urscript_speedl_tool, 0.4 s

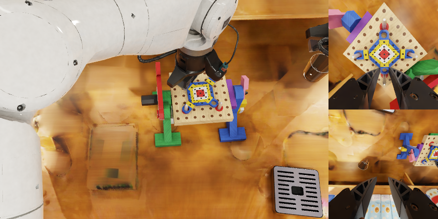R 326 507 382, -4 96 29, -100 -2 -8, 30. L 58 633 362, -1 100 0, -64 0 -76, 31. Camera 784, 0 91 42, 100 0 0

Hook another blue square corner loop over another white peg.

speedl(in_tool([0.000, 0.000, 0.000, 0.00, 0.00, 0.00]), a=5) # right
rq_move(166) # right
speedl(in_tool([-0.001, -0.001, -0.001, 0.00, 0.00, 0.02]), a=5) # left
rq_move(255) # left
